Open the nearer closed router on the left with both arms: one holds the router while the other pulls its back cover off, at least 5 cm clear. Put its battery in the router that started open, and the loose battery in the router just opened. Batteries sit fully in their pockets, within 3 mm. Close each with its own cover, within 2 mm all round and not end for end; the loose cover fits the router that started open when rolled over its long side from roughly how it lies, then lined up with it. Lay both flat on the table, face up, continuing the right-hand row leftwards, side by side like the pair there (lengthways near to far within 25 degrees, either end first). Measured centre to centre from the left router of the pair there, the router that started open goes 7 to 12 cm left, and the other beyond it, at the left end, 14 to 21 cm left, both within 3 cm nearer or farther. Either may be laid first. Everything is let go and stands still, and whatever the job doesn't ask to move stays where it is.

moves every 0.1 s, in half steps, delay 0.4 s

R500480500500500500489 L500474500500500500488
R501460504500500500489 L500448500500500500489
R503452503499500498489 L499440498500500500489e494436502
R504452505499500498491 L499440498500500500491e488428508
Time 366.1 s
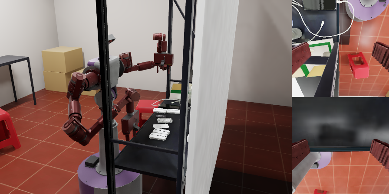C520 R477695595502600498465499406092e414667554 L536641788499600499405500531092e534621857

R504474505 L501466502
R503494503 L500490500
hold
R503498503
R503500503
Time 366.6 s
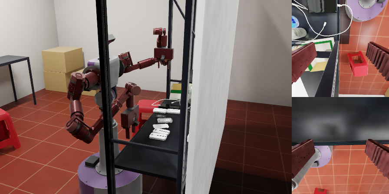C520 R477686594501600497465498406076e418665554 L536628788500600498405500530074e534613857

R501500504
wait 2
R508500504e506502504
R526504514499500496500e524508513
R549508529495500493500e546514528
R571508543493500492500e569518543
R587508558492502488500e585522561
R593508575491502486500e593526577
R597504593488502485500e599526594
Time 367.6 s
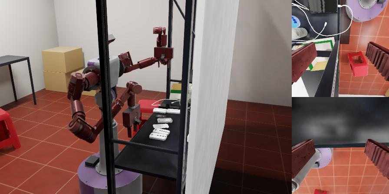C520 R482686598504600496465497406075e425666559 L536628788500600498405500530073e534612857

R595500604490504484500e597522605
R587494613492504484500e588520615
R577490619492502484500e580516622
R563486622492504484500e568512624
R549482619493504486500e556508620
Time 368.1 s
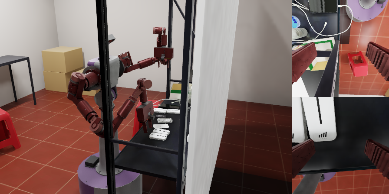C520 R508687618517598486461494408075e447672579 L536628788500600498405500530073e534612857

R535480604495502487500e541504609
R523482589496502489500e528502590
R515486567497502492500e519500570
R508490540e510500539
R502496516e504500516
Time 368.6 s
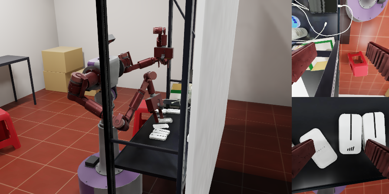C520 R524683648530593479457493410075e464675607 L536628788500600498405500530073e534612857

hold
hold
hold
hold
R507510525498500494500e500506517
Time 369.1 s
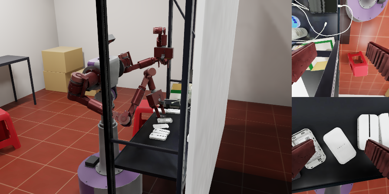C520 R526682657533592477455493411075e468676622 L536628788500600498405500530073e534612857

R521532594492494484500e498516560
R527550677485486469500e495526610
R516544734485478457500e487526641
R495524754489472451500e478520646
R478500724495472455500e472512625
R474490652497480469500e480504581
R485494560500492487500e491500533
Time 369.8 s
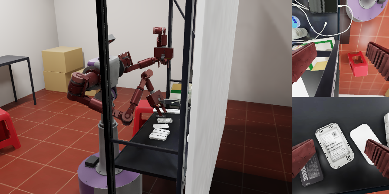C520 R531690690554580473462494408075e467679636 L536628788500600498405500530073e534612857

R499496509e475524520
Re473530518
Re471532519
Re469534520
Re469534520
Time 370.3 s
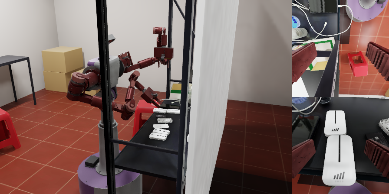C520 R527690723574564480474499403075e466678655 L536628788500600498405500530073e534612857

R503520501e496506495
R503558503e486524490
R503564501e481528490
R500532500e491514493
R500506500
R500500500
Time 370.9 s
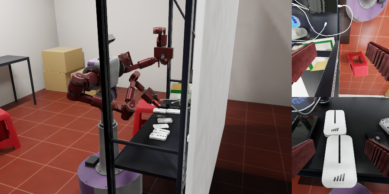C520 R528695723574564480474500403075e466679654 L536628788500600498405500530073e534612857

hold
hold
R500500500500500500460
R500500500500500500460
R500500500500500500460
R500500500500500500460
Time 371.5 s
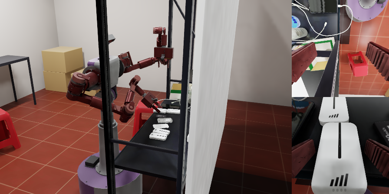C520 R528700723574564479474499403075e464682653 L536628788500600498405500530073e534612857

R500500500500500500460
R501470496504502499490
R499440492509504497490
R499450485520510491490e475530507
R499470479528516488490e453554504
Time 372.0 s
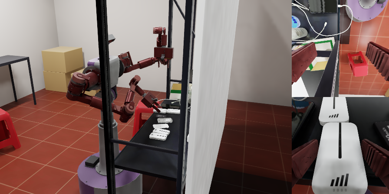C520 R528700723574564479474499403063e463683653 L536628788500600498405500530073e534612857

R498482477529518487490
R496486478529516487490
R499484475529516485490
R499484475529516485490e462538490
R499484475529516487490e461538491
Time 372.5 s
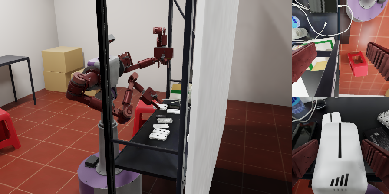C520 R527689719577561483465520408063e458688653 L536628788500600498405500530073e534612857

R498486477532516489490
R498486477532514489490
R498486475531514487490
R498486475531514487490
R498486477532512489490
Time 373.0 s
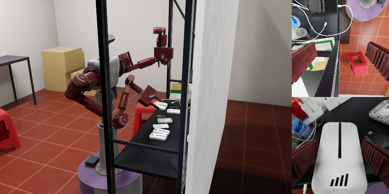C520 R527685713583554488457550425063e450696649 L536628788500600498405500530073e534612857

R499486475532510489490
R499486475531510487490e477518470
R498488475532510489490e477518470
R498488477532510489490
R498488477534510488490
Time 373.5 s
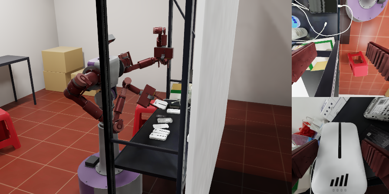C520 R527680707588547494457575450063e442703644 L536628788500600498405500530073e534612857

R498488475534508488490
R498488475532506489490
R499488475533506490490
R500490477535506490490
R498492477535506490490
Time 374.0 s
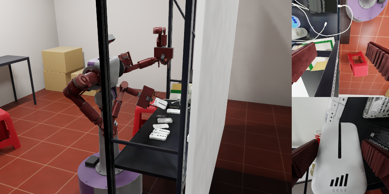C520 R526677701593537499464591481063e433709637 L536628788500600498405500530073e534612857

R498492475533504490490
R498490475535504490490
R498492475535502490490
R498492477535500492490
R499494475535502492490e436514493
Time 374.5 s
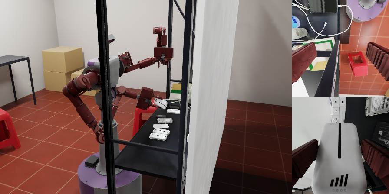C520 R526673695596526504473595514063e421714631 L536628788500600498405500530073e534612857

R498494475533500492490e418518514
R496494476535498492490
R498494475537500491490
R498496477536498494490
R498496475534496494490e428504524
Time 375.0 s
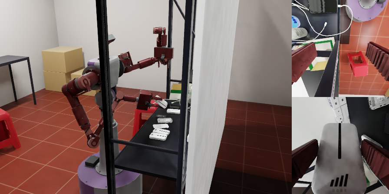C520 R526670689598515511482587545063e406717628 L536628788500600498405500530073e534612857

R498494475533496492490e424502536
R496498476538496495490
R498496477537494495490
R499496479532494495490e458496507
R497498486518496496490e464498525
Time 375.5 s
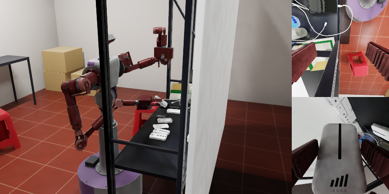C520 R525668683599503517486567573063e388719630 L536628788500600498405500530073e534612857

R498500488520496497490
R499496485527494497490
R499498485520494497490
R499498485518494498490e482498502
R499498485520494497490e482498509
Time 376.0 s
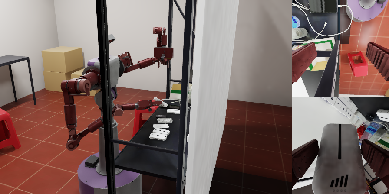C520 R525666678597492521484544588063e377718632 L536628788500600498405500530073e534612857

R499498490520494497490
R499498490516496496490
R499500490515496499490
R501498491513496500490e494498500
R499496492512496498490e492500503
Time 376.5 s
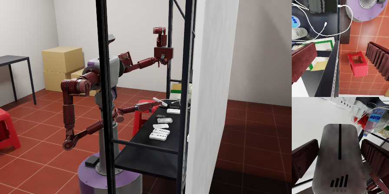C520 R525666675596486524481529594063e374717630 L536628788500600498405500530073e534612857

R499498492512496498490
R500500494510498499490
R501500496510498499490
R499500496506498498490
R499500496504498499490
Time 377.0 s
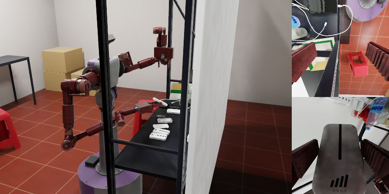C520 R524665673595481526478518596063e373717627 L536628788500600498405500530073e534612857

R501498496506498500490e499500498
R501498496508498499490e499500498
R499498496508498499490
R498498494506498500490
R501500496508498499490
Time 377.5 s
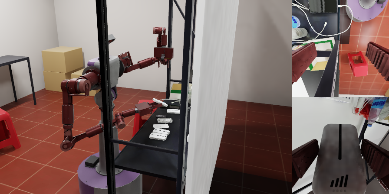C520 R524665671594478526476512596063e373717623 L536628788500600498405500530073e534612857

R501500496508498497490
R499498496506498498490
R500498494506498498490
R501498496506498500490
hold
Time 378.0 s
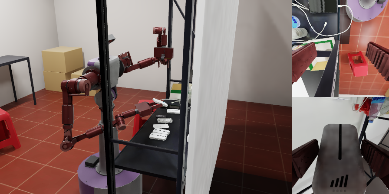C520 R524664670593475526475505597063e373716621 L536628788500600498405500530073e534612857

hold
hold
hold
hold
L500496494499498498500e498494501
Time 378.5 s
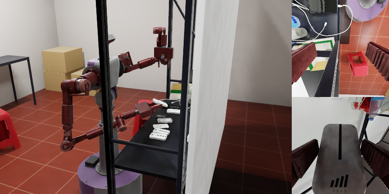C520 R524665669593475526473502596063e374716618 L536628788500600498405500530073e533611857

L496486478494492496500e496478501
L493474456488486490500e489456504
L489464438484478485500e483436506
L486452426479472484500e473420508
L484444419474470482500e464410511
L482440415471466483500e452406515
L480434414465464485500e441406519
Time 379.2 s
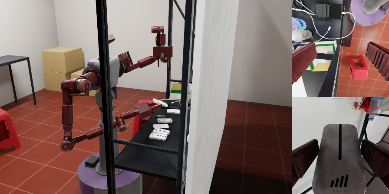C520 R524665669593475526473501596063e374716618 L535624779507599491402508519073e531602858

L479430418461466486500e430410523
L478430427461468491500e424418525
L478430433461468493500e421428524
L480432444463472496500e423440523
L481436454465478498500e428454524
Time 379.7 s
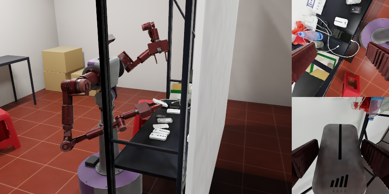C520 R524665669593475526473501596063e374716618 L530608756526591467404522482073e518580861

L485446465470482498500e440468522
L487460477477488500500e455480516
L492476488487494500500e474490509
L496490495e491496503
hold
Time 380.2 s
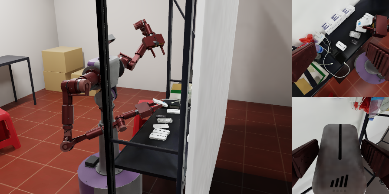C520 R524664669593475526473501596063e374716618 L525591741539575447412512454073e501565867

hold
hold
hold
L504498499500498500500e501496496
L512492492503490503500e496478478
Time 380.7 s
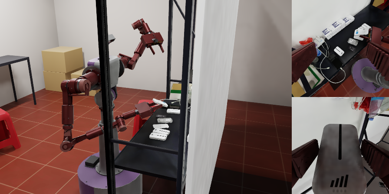C520 R524664669593475526473501596063e374716618 L524588740540572444414509451073e496561867

L522486484508480504500e493454450
L529480475512472504500e486436426
L535476466516466503500e480426403
L536470459517460500500e472422380
L533470454516454496500e462426365
L526468448514450493500e453434351
L518468445513450489500e449448344
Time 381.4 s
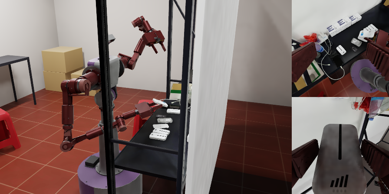C520 R524664669593475526473501596063e374716618 L530584734548578459426511434073e493550852

L510472443512450485500e443464342
L499476443508452482500e441480347
L491480444505458479500e444496361
L486484450503464480500e448506378
L483490457502472482500e455512399
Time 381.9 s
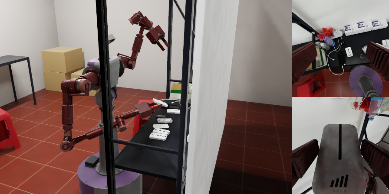C520 R524664669593475526473501596063e374716618 L537575721564577495465524409073e482535815

L485494469501480485500e467514427
L489496481501488491500e481510458
L495500491e491504482
hold
hold
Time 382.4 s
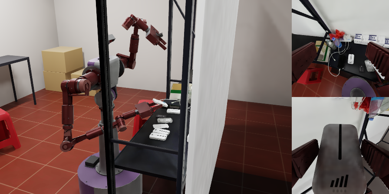C520 R524664669593475526473501596063e374716618 L534572709574565519499529404073e470534786

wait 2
L504512492499500503500e510502499
L516548473491500512500e536512487
L525598446483498525500e569528473
L527640427479494537500e597546457
L521668416478490546500e611566448
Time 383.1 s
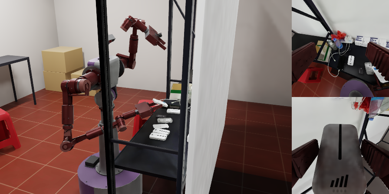C520 R524664669593475526473501596063e374716618 L534573707574565520502527404073e473538779

L508692410476486553500e618584445
L491700414475480556500e615600448
L474694422480476556500e606608452
L465674432485474552500e586610456
L461648444488476545500e569600467
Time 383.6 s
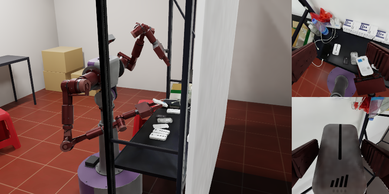C520 R524664669593475526473501596063e374716618 L539615686541591509506507400073e494553770

L462610460491482535500e550580478
L475566477495488521500e528548490
L491526493498496507500e511518496
L498506501
hold
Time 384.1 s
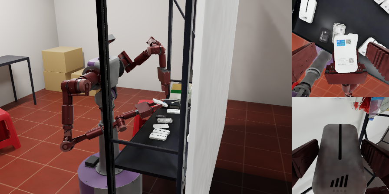C520 R524664669593475526473501596063e374716618 L531652672503600501525500403073e513573761

hold
hold
hold
L495514498e501506496
L487542494501498502500e503514490
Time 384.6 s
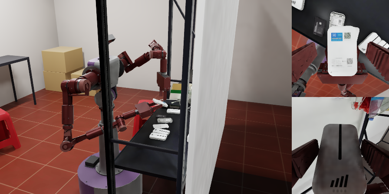C520 R524664669593475526473501596063e374716618 L529655671500600500526500404073e516579760

L485548493e503516490
L490524497e500508494
L498504501
hold
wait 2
L500500500502500499494
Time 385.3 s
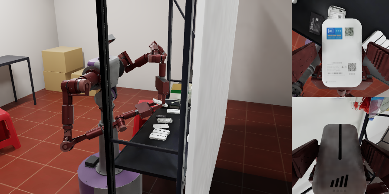C520 R524664669593475526473501596063e374716618 L526662670499600500527500404073e516580759

L500500500502500499494
L498502501500500500489
L500500500500500500489
L500500500500500500489
L500500500500500500494
L500500500500500500494
L502496499500500500494
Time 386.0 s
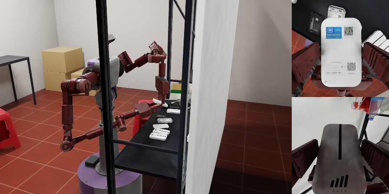C520 R524665669593475526473501596063e374716618 L526662669499600500527500404062e516580759

L504490501500500500504
L510478503
L515468505
L519454506
L524444506
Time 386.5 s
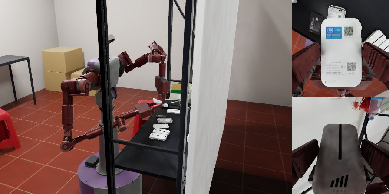C520 R524664669593474526473501596063e374716618 L526661669498600500527500404062e516580759

L520454503
L515466501
L518448515
L523426528
L524420532
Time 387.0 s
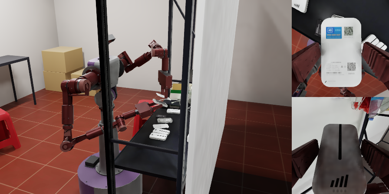C520 R524664669593474526473501596063e374716618 L533649671499600500528501404062e515577760

L525422534
L525420534
L524420532
L514456516
L503490501
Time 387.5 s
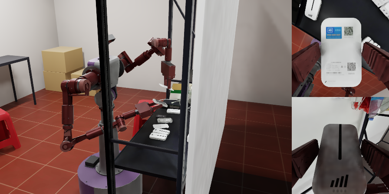C520 R524664669593474526473501596063e374716618 L538632678499600501527501404062e513573762

hold
hold
hold
R501498496e501500496
R502496487500502500490e498500507
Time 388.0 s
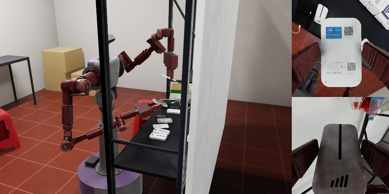C520 R524664669593474526473501596063e374716618 L541621682499600500528500404062e512570763

R505496477499506503490e492502524
R504494464501508504490e488502538
R503494454497510503490e483502548
R502494446499510504490e481500560
R497496437498510505490e479498567
R490498429498510505490e477494572
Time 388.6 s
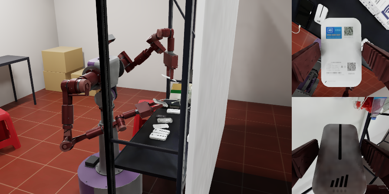C520 R525663665594476523477503597063e372716623 L541621682499600500528500404062e512570763

R482502426495510504490e474490575
R473504425494510502490e474488575
R467506420496512499490e474484575
R462506422493512498490e477480572
R454508425491512499490e478478569
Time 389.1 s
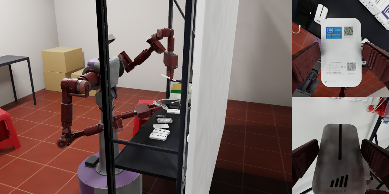C520 R523662648597480515486506599063e367715640 L541621682499600500528500404062e512570763

R451508428490512497490e480476562
R449508435490512497490e482478555
R453506445490512497490e485478548
R459506457492510496490e489482540
R467506467495508498490e491486529
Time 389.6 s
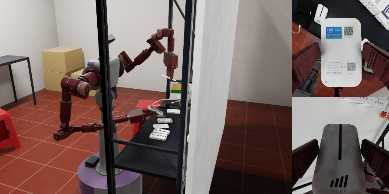C520 R512663627598479506497515599063e361711658 L541621682499600500528500404062e512570763

R481502481e497492514
R494500494e499498504
hold
hold
hold
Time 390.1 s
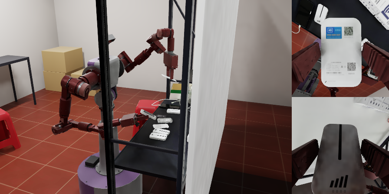C520 R503664617597476500505521598063e358706668 L541621682499600500528500404062e512570763

hold
L511518496501500497500e504506499
L538566482504500488500e512526487
L568624469506502476500e522550477
L583668458508510468500e527570469
L580696450509518465500e525588463
L561702444508526468500e520594461
L534696441504534471500e515594465
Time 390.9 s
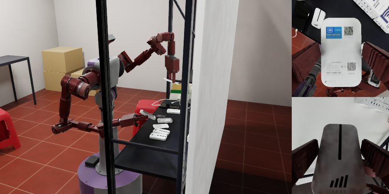C520 R503664617597476500505521598063e358706668 L549635678509600502527500404062e514577760

L505670443503538478500e510582473
L487634452501534485500e505568479
L483582470499520492500e502542489
L492532490499508498500e501516496
L500506500
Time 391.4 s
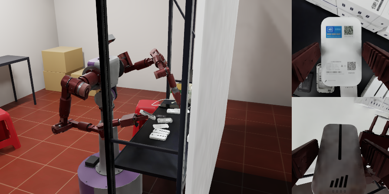C520 R503664617597476500505521598063e358706668 L562685663538593500500500400062e519596752

hold
hold
hold
L500512500e499508496
L497538499e497520492
